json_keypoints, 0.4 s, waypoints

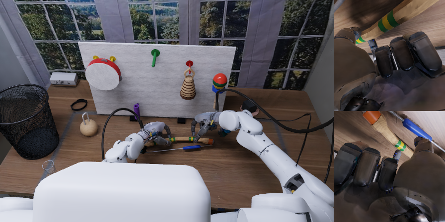R 577 -162 59, -22 23 -95, -97 -4 22, 35, tips -47 -146 227, -42 -189 227, -17 -149 123, 4 -150 118, 19 -160 112. L 592 -51 22, 6 -43 -90, 99 13 0, 14, tips -65 148 221, -66 173 222, -34 144 125, -13 145 122, 3 152 114. Camera -144 -37 954, 71 0 -71, 0 -100 0
{"right": {"points": [604.0, -189.7, 172.8, 604.4, -161.0, 53.1, 550.5, -163.0, 65.2], "thumb": [-46.9, -145.9, 227.2], "index": [-42.4, -188.9, 226.8], "middle": [-16.7, -148.7, 122.8], "ring": [3.8, -149.8, 117.8], "little": [18.9, -159.9, 111.7]}, "left": {"points": [585.8, 0.8, 129.7, 609.3, -49.1, 21.8, 575.6, -53.4, 21.8], "thumb": [-64.8, 148.3, 220.7], "index": [-65.6, 173.0, 222.3], "middle": [-34.5, 144.2, 124.5], "ring": [-12.6, 144.6, 121.8], "little": [3.4, 152.5, 113.6]}}

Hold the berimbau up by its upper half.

{"right": {"points": [603.8, -156.8, 177.7, 630.1, -126.9, 60.8, 571.5, -124.9, 62.8]}, "left": {"points": [585.7, 0.7, 129.9, 602.5, -50.0, 22.0, 582.6, -52.6, 21.9], "thumb": [-65.1, 147.8, 221.0], "index": [-65.4, 172.5, 222.1], "little": [3.3, 152.6, 113.5]}}
